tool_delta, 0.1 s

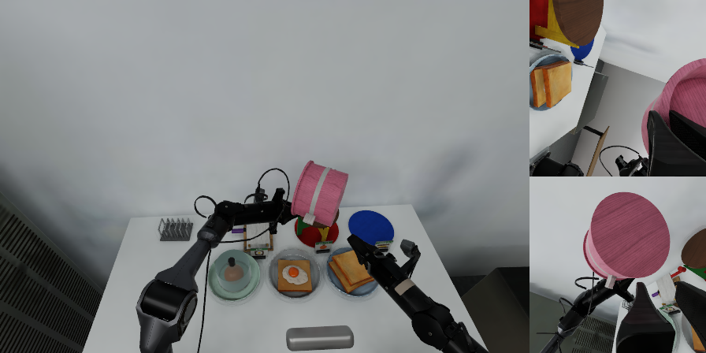R 212 615 376, -49 7 87, 49 85 21, 35. L 82 658 513, 92 27 28, 17 -93 33, 11. Camera 959, -2 71 70, 100 2 0

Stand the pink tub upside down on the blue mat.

R481480519510495520499 L500500500500500500489
